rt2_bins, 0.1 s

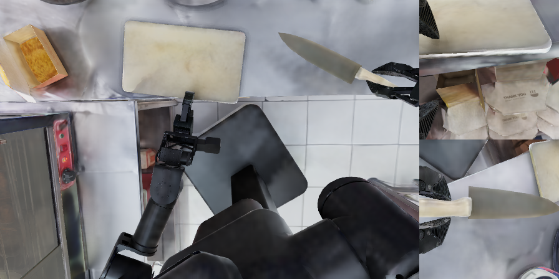R 70 -528 137, 48 28 -83, 50 -87 0, 26. L 310 -60 -21, 48 -46 -75, -54 52 -66, 86. Camera 249 -161 868, -10 14 -98, -55 -83 -6

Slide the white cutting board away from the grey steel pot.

0 128 128 128 128 128 128 255 128 128 128 128 128 128 39
